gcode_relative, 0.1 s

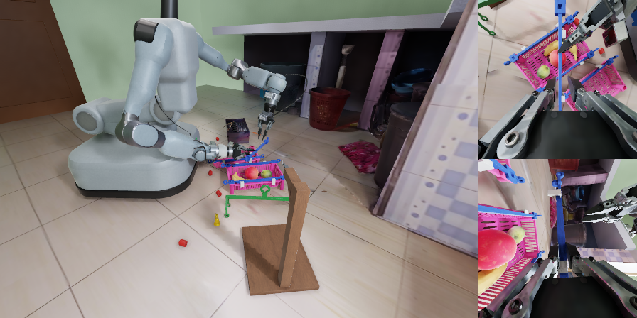R 386 -62 192, 96 26 -13, 12 3 99, 15. L 424 -1 248, -25 -26 -93, -90 42 12, 23. Camera 328 -1060 712, -2 87 -49, 100 3 0

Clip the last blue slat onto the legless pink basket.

T1 G91 G1 X-0.4 Y0.4 Z0.0 A0.0 B0.0 C0.0 S0.0
T2 G91 G1 X-1.4 Y-0.2 Z-1.8 A0.0 B0.0 C0.0 S24.3
